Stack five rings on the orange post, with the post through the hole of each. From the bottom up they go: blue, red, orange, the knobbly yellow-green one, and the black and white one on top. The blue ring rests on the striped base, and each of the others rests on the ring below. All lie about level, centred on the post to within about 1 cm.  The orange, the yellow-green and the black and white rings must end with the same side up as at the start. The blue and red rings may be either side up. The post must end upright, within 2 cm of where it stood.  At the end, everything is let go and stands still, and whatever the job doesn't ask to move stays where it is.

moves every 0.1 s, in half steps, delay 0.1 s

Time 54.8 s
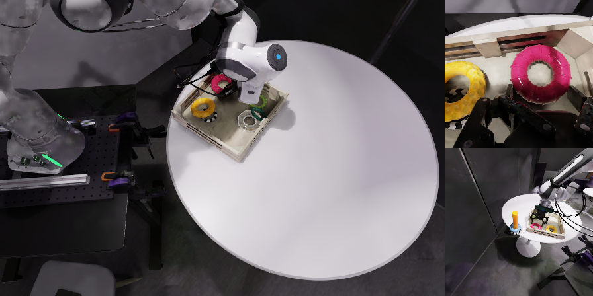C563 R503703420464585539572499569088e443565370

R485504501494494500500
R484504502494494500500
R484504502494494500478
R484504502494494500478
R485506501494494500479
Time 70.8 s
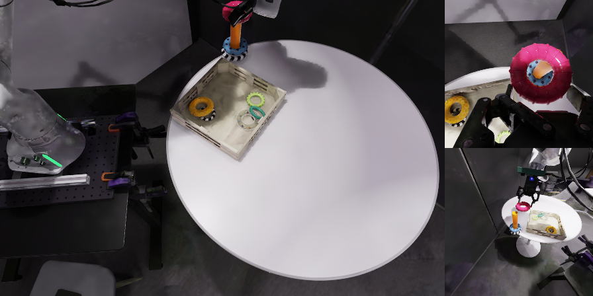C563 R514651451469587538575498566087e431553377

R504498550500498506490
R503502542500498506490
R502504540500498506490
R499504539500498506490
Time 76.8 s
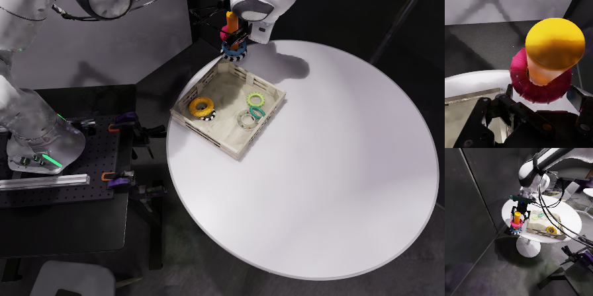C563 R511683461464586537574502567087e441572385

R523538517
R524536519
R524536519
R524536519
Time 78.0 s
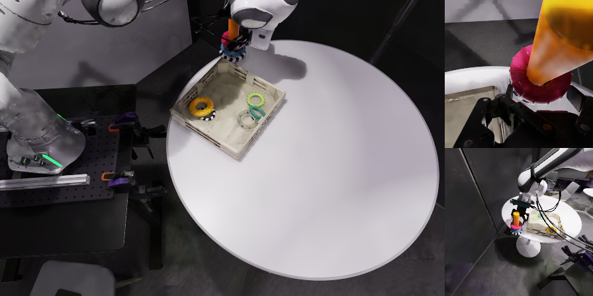C563 R513690462465586538574501567087e443576386

R509506507
R506500504
R503496501
R498494501
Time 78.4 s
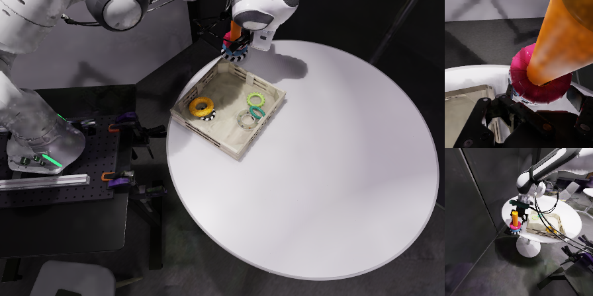C563 R514692464466586538575500566087e443579387

R497496499
R495496498
R497498497
R497498497
R497498497
R497498497
R496498495
R496498495
R496498495
R496500495
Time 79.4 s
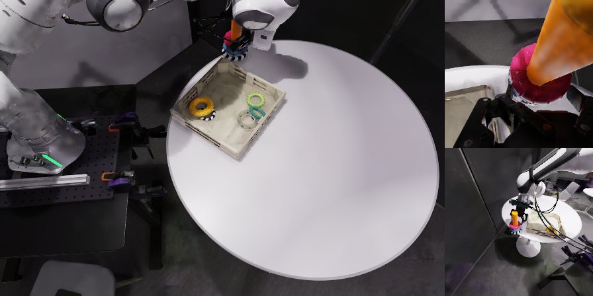C563 R515691464466586539575499566087e443579387

R495500498
R495500498
R497498497
R497498497
R499496496
R499496496
hold
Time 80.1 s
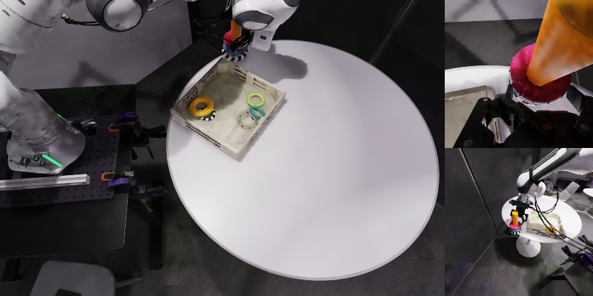C563 R514691464466586539575500566087e443579386

hold
hold
hold
hold
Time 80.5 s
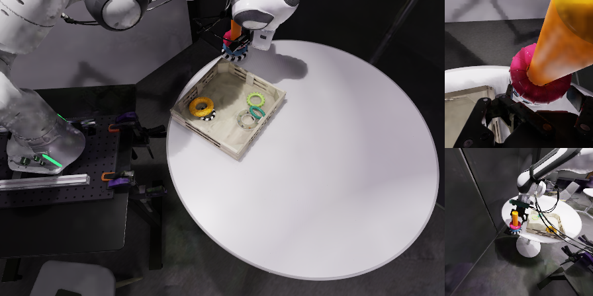C563 R514691464466586539575500566087e443578386

hold
R502502499497500499514
hold
hold
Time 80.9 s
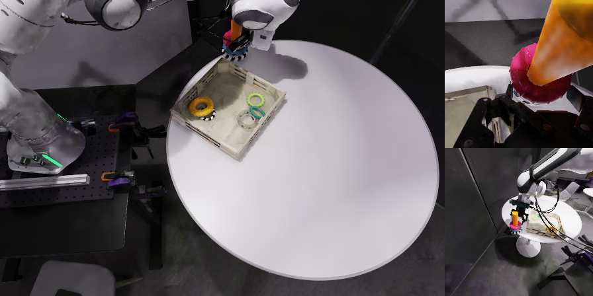C563 R514691463466586539575500566087e443578386

hold
hold
hold
hold
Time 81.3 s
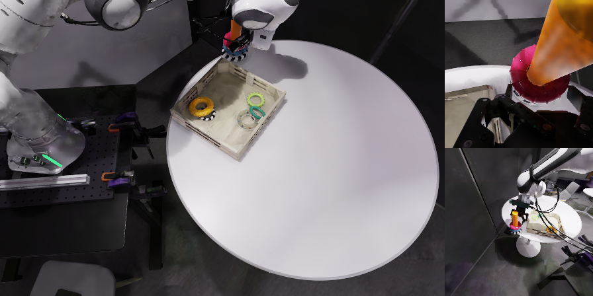C563 R514691463466586538575500566088e443578386

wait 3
R503510501
R502516499
R504520499
R504522499
R509522495
R511522489
R520516480
R527508475
R525494459
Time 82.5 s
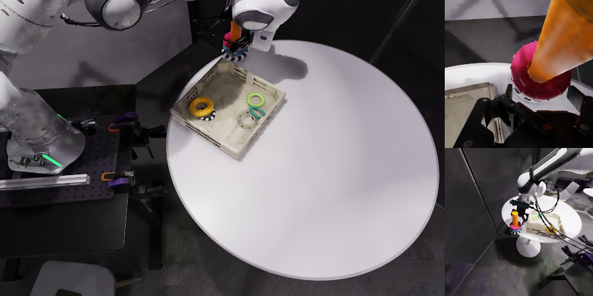C563 R515692462467587537575501566088e443578386

R521480443
R506474425503496501500
R488468411502492499500
R469466405500490500500
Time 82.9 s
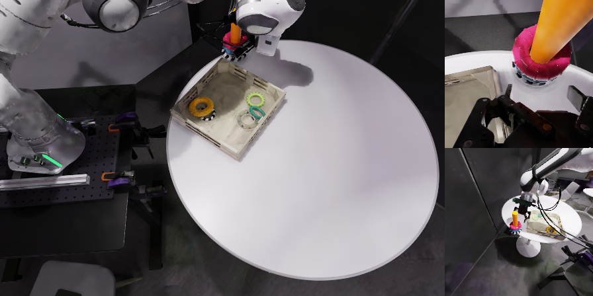C563 R519691454469587537576500565088e444576383

R453468402497490499500
R445472403496490495500
R442478407495490493500
R439484405495488491500
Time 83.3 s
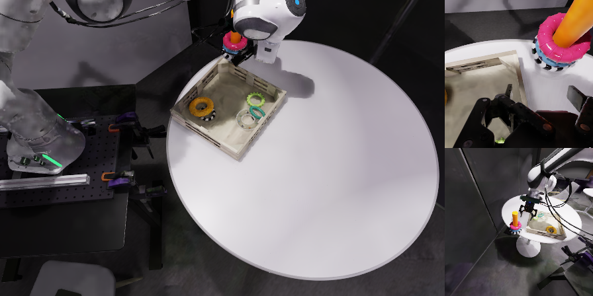C563 R516687441469589534575501567088e441567379

R436488404495488491500
R437490406495490491500
R437494406495490491500
R435496407495490491500
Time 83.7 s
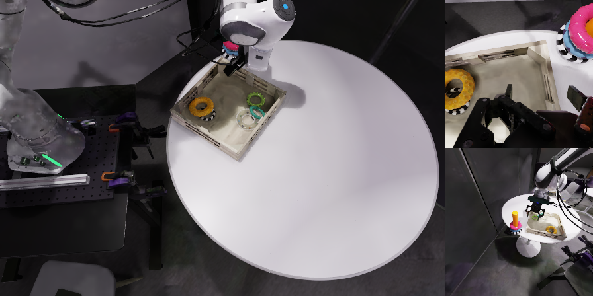C563 R509686428471591529572501569088e436558375

R436498409495490491500
R437502411495488491500
R437504412495488491500
R438506414495488491500
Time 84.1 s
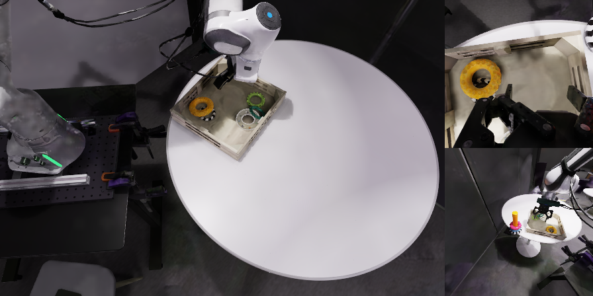C563 R501687415473593524570502571088e430550372

R439510418495490491500
R445510427496490491500
R451510437497490493500
R459508447497490493500
